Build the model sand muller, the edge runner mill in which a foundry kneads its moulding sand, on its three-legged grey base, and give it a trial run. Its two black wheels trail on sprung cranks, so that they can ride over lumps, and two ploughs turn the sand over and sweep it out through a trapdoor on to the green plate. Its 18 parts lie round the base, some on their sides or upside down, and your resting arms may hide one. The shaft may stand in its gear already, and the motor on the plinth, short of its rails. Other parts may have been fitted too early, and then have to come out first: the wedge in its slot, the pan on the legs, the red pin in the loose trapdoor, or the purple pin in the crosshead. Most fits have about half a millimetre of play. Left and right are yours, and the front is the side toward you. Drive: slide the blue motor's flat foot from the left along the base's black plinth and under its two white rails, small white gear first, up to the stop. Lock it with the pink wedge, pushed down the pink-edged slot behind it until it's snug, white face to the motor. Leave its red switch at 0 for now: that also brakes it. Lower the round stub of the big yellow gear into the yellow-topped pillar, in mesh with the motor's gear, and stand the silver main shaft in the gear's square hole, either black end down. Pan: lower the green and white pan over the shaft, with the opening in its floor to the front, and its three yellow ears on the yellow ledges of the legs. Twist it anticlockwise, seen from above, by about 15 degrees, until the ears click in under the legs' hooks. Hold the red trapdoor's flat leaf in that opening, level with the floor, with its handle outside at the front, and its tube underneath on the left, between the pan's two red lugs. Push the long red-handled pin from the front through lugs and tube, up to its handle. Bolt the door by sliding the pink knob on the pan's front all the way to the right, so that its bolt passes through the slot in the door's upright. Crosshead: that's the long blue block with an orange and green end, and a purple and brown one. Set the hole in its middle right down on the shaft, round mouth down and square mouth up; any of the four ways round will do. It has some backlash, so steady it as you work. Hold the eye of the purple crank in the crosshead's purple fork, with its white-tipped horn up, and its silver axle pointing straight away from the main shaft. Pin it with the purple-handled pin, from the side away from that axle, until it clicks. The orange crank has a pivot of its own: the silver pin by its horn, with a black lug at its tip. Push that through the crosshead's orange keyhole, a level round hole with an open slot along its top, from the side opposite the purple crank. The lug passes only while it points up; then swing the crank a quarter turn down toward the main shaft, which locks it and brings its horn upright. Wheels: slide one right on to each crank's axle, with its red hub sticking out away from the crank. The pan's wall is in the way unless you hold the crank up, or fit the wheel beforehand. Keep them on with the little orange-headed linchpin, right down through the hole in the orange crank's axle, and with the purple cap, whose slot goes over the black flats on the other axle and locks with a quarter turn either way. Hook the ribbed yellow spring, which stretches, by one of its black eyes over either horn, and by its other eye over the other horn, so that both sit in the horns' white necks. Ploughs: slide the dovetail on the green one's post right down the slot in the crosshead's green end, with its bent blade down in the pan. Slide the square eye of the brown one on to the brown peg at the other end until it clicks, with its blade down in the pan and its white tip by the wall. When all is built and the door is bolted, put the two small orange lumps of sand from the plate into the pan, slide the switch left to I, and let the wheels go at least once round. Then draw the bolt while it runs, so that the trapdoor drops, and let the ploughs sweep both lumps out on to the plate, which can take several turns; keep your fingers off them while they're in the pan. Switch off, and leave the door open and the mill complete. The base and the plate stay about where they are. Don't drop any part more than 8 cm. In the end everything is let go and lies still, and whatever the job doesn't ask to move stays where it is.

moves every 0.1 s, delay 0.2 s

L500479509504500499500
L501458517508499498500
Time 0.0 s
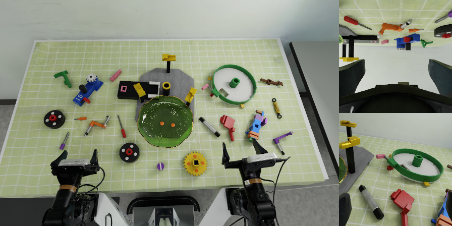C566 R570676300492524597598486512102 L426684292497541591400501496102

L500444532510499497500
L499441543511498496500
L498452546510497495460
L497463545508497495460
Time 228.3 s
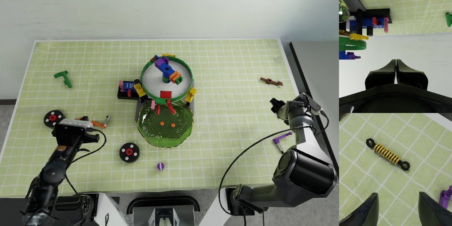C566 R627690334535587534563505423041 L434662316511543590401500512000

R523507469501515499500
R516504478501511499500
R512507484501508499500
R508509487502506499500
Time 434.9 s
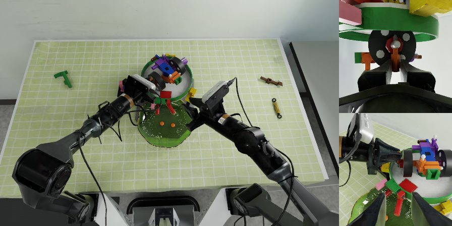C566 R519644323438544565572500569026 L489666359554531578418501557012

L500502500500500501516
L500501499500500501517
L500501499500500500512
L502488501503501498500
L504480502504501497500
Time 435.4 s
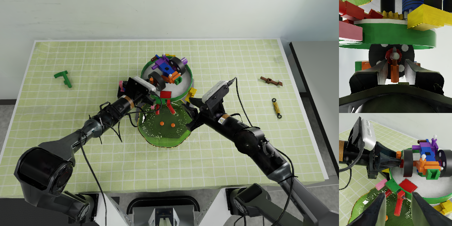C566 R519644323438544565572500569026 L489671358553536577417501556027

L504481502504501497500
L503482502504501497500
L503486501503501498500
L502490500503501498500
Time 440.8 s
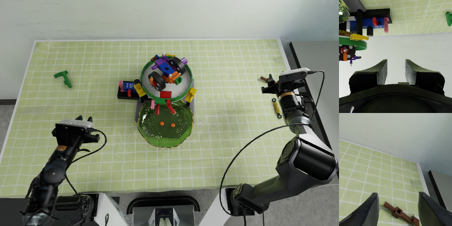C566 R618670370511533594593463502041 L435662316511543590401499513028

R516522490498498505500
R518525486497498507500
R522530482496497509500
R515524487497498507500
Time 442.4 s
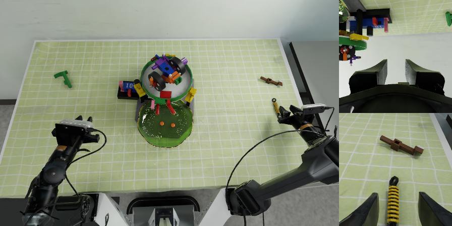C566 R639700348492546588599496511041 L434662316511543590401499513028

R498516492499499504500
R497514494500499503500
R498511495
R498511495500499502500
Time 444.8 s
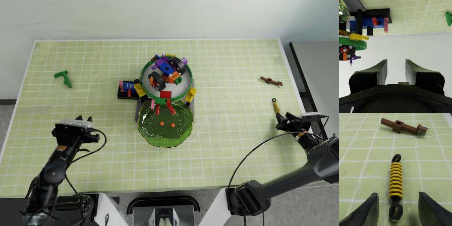C566 R639709344487546588599505511041 L434662316511543590401499513028

R498505503
R499505500
R500505499
R499505499
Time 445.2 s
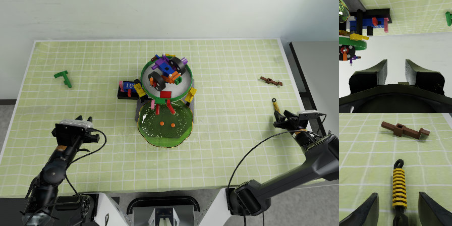C566 R637709346489545589599505510041 L434662316511543590401499513028

R499504499
R499503499
R499502499
hold
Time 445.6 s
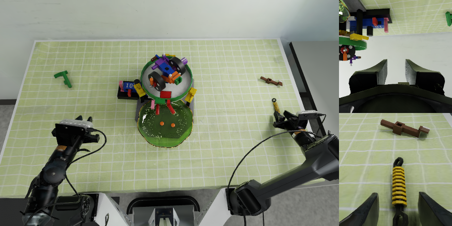C566 R637710346490546588599505509041 L434662316511543590401499513028

hold
hold
R500501503
R500502506
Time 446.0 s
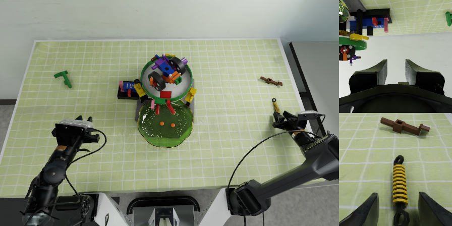C566 R637711346490546588599504509041 L434662316511543590401499513028

R500502506
R501502507
R502502508
R503501508
R504501508
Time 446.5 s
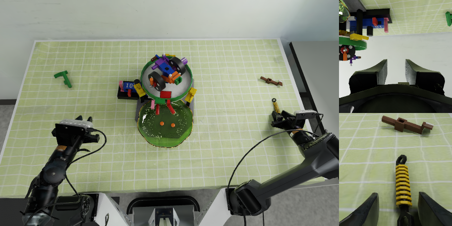C566 R636712347489547588599505509041 L434662316511543590401499513028

R504501509
R504500508
R504500505
R504499503
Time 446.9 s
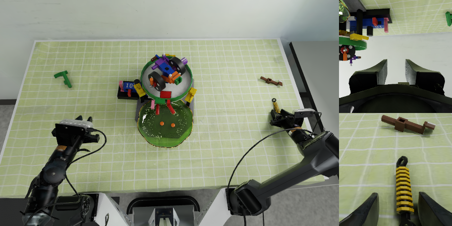C566 R636713349489547588599505509041 L434662316511543590401499513028

R504498503
R504497503
R504498502
R503498502
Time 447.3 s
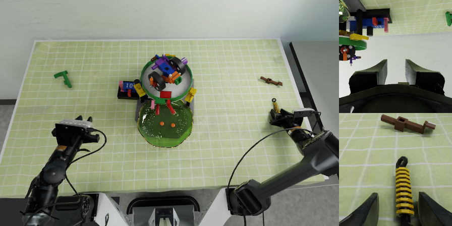C566 R636713350489547588599505509041 L434662316511543590401499513028

R502499501
hold
hold
hold
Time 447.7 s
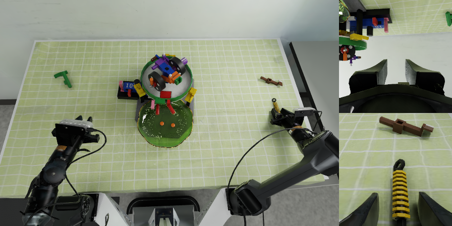C566 R637713351490546588599504509041 L434662316511543590401499513028

R500500500500500501460
R500500500500500501460
R500500500500500501474
R499500499500500500484
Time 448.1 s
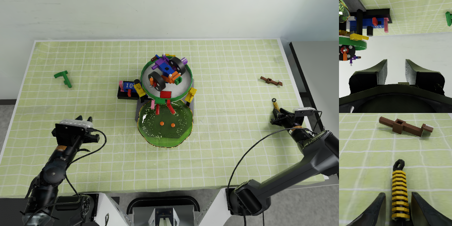C566 R637713351490546588599504509021 L434662316511543590401499513028

R499500499500500500484
R499500499500499500484
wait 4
R500487497 L513495505497502493500
R501474494 L527489510495505487500
R501475494 L525490510495504488500
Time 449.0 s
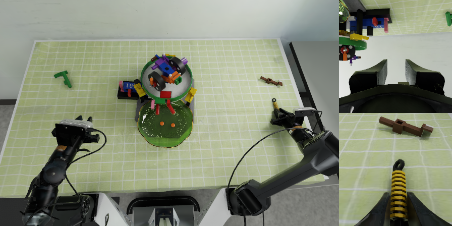C566 R637713351489546588599504510017 L435661316512543590401500513028

R491472498501500498490 L528491510493505488500
R480471501501499496490 L531491511492506487500
R479475502501498496490 L528493510493505489500
R476477510502498496490 L527494508493504490505
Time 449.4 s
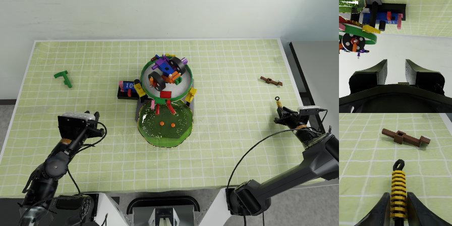C566 R636705349489546588599504510017 L443657319522544587403514517028

R472479516503498496490 L527495508492504489505
R469478519504498495490 L528495508491504489500
R476482515503498496490 L522497506493503493500
R475482514503498496490 L524497505492503491500
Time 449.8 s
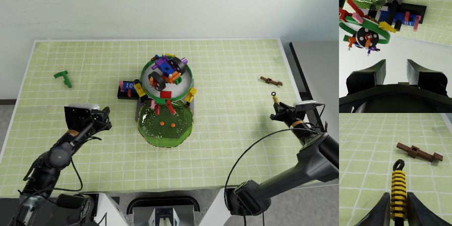C566 R628698352488544589599500514017 L452654322532547582406528521032

R472481514504498496490 L526497505491503492500
R467479515504498495490 L530496506490504491500
R474483512503498496490 L523497505492502492500
R473484510503499496490 L523499504492502494500
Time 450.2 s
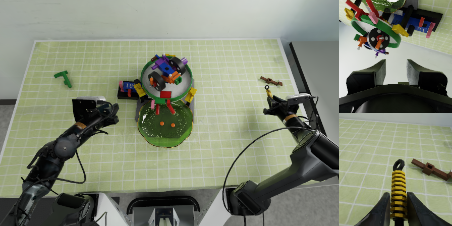C566 R618692357486541590598496517017 L460653324540550577411540521032

R469483509504499497490 L526499503491502493500
R464480509504498496490 L531498504489502492500
R472484507503498497490 L523499503491502495500
R472484505503498497490 L524500502491502495500
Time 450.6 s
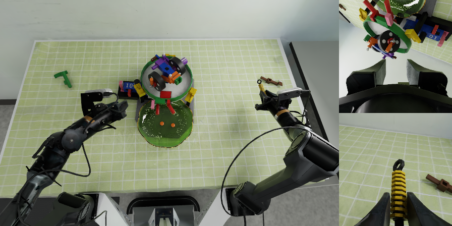C566 R608687360485538591598492520017 L468652326547553571415550519032

R468484504503498498490 L528501502490502494500
R462481503504498498490 L532501502488502494500
R470485503503498498490 L525501501491501495500
R471486500503498498490 L525502500491501496500
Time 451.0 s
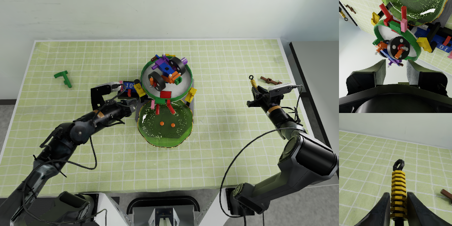C566 R597682362482536592597489523017 L476651327552556564420558515032

R468485498503498498490 L528503500490501496500
R462483497504498499490 L533502499487501495500
R471486497503498499490 L525502499490500497500
R471487495503498499490 L526503498490500497500
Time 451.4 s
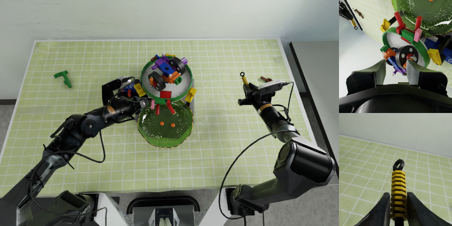C566 R586677362479533592596487526017 L485651327557559557424565508032

R468487492503498499490 L529505497489499497500
R462485490503497500490 L534505496487499497500
R471488492 L526505497490499498500
R471489490502498500490 L526506496490499499500
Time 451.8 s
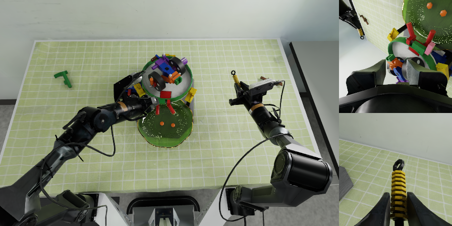C566 R575673360476530592595486529017 L495651326560563550428569499032

R469489486502498501490 L529507495489499499500
R464488483502497501490 L535507493487498498500
R472491487501497501490 L526507494490498499500
R473492484501497501490 L527508493490498500500
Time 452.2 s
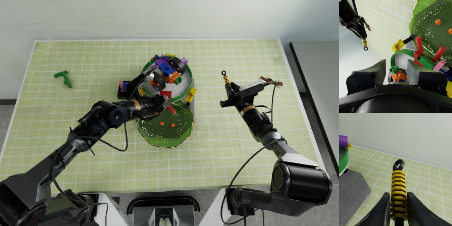C566 R564669357472527592594487533017 L504652325562566543431571489032

R471492480501496501490 L530509491489498500500
R466491476501496502490 L535510489488497500500
R474493482501497501490 L526509492490497501500
R476495480500497502490 L514506496495498501500
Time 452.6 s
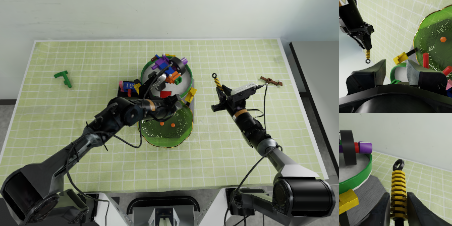C566 R554666351466526591592488537017 L514654323562570536433571478032

R475495476500496503490 L505504499
R470495470499495503490 L502503500
R477496477499496502490 L502502501
R480498475499495502490 L502502501
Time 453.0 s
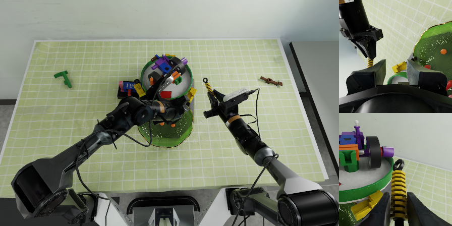C566 R544664344461524589590491542017 L519655321562572532434569471032

R479499471498494503490 L502502501
R475500467498493504490 L502502501
R480500473498495503490
R485501476498496502490
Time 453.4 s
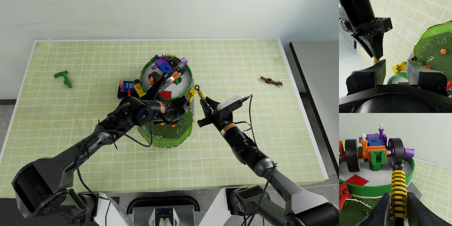C566 R537663335454524586587494548017 L519656321561572532433569472032

R489501478498496502490
R490502479498496502490
R491503482498497502490
R493502485498497501490
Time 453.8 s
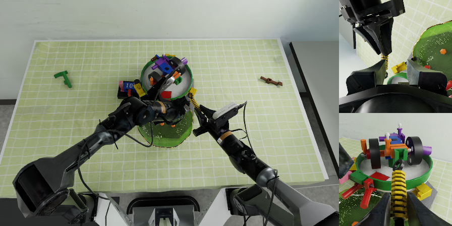C566 R531663327449524582585498553017 L519656321561573532433569472032

R495502488
R495502489499498501490
R496502490
R496501490499498501490
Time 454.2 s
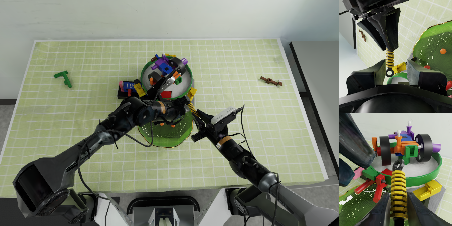C566 R529664322446525580583500556017 L519656321561573532433569472032

R496500490
R497500492
R499501494
R500501497
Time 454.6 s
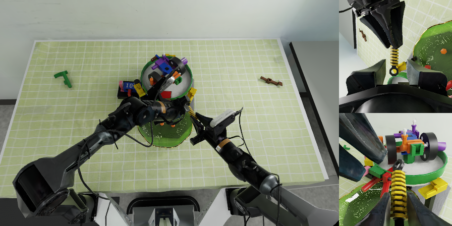C566 R527664320444525579582502557017 L519656321561572532433569472032

R500501497
R500501497
R500501498
R500501498
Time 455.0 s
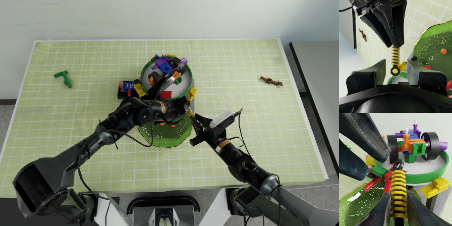C566 R527664319444525579582502557017 L519656321561572532433569472032

hold
hold
hold
hold
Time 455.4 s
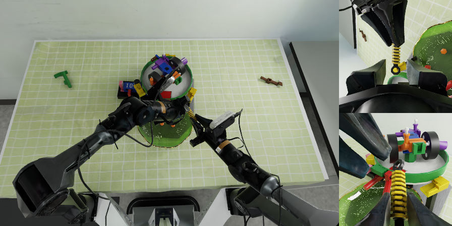C566 R527664319444525579582502557017 L519656321561572532433569472032

L505505503498502501500
L510510505496503501500
L507510504496503501500
L506511501496503501500
L506510501497502501500
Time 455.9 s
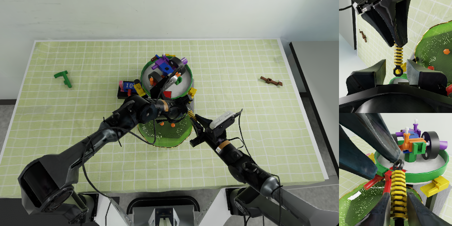C566 R527664319444525579582502558017 L522658323561573531432568473032

L506509501497502501500
L504507500
L503506500
L503506500
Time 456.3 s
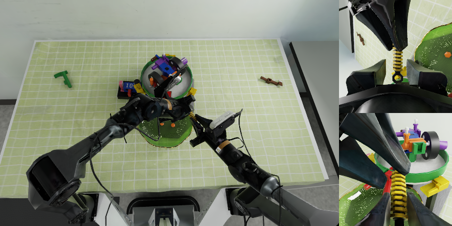C566 R527664319444525579582502558017 L524661324561574528431567472032

L504506500
L505507500
L505505500
L504502500
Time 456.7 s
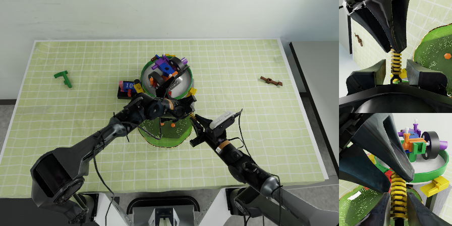C566 R527664319444525579582502558017 L525663324560575527431566471032

L503500499
L502498499
L502498499
L502498499
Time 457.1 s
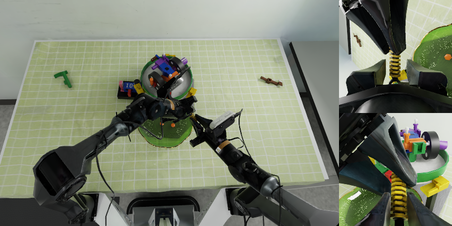C566 R527664319444525579582502558017 L526664325560575527430566471032

L501499498
hold
hold
L500500499500500500468
L500500500500500500468
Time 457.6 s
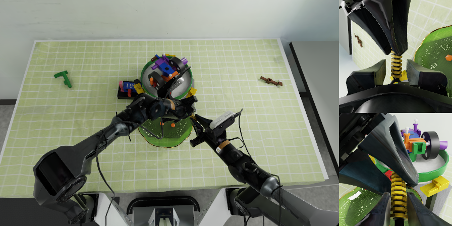C566 R527664319444525579582502558017 L526664325561575527431566471032

L500500500500500500483
L500500500500500500484
L500499500500500500484
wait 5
R500500500500499500514
R500500500500499500513
R500500500500499500509
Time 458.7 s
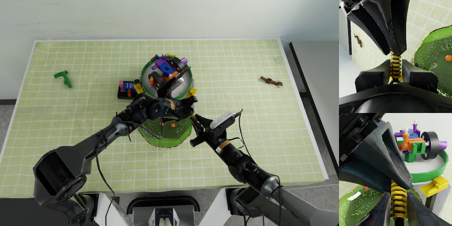C566 R527664319444525579582502557017 L526664325561575526431566471017

hold
R502500501
hold
hold
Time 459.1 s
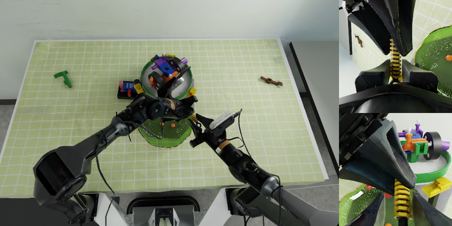C566 R527664318443525578581502559028 L526664325561575527431566471017

hold
hold
hold
R507497489
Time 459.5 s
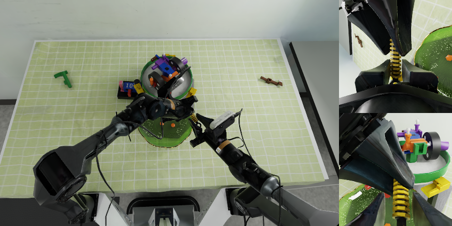C566 R527664319443525578581501558028 L526664325561575527431566471017

R514494479
R519491476501501500500
R520489479501501500500
R520481492506504500500
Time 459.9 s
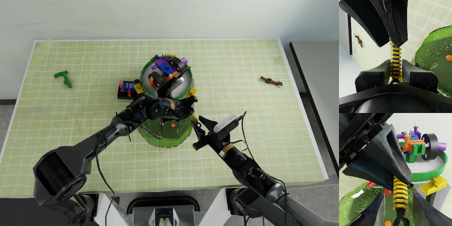C566 R530662315443524579581501558028 L526664325561575527431566471017

R520473503509506501500
R518461516515507501500
R517451525519507501500
R512444526522503501500
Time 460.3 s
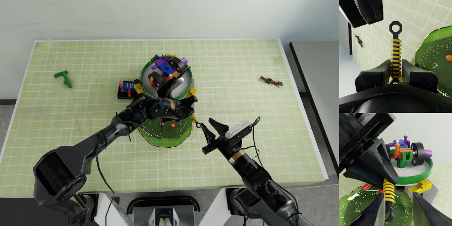C566 R537656312448518583584498554028 L526664325561575527431566471017

R506444525522500500500
R499459520516494498500
R496472517511491496500
R495496515501488495500
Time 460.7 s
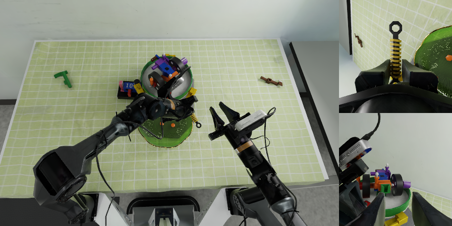C566 R542640321453499588587487547028 L526664325561575527431566471017

R494515513493486494500
R496530510487488497500
R497533507485490499500
R499530506486493500500
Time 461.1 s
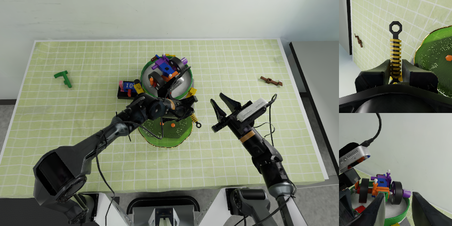C566 R542640326443501582581481556028 L526664325561575526431566471017

R499517504491496501500
R500513503493497502500
R500512503494498502500
R500513503494498502500
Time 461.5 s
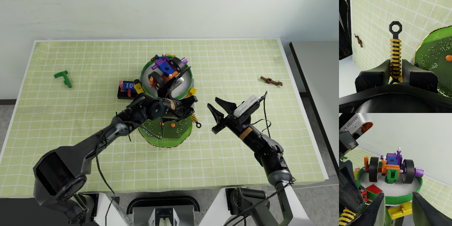C566 R542650327438515577576489563028 L526664325561575526431566471017

R500512502494498502500
R500511501494498502500
R499510501495498502500
R499509501496499502500
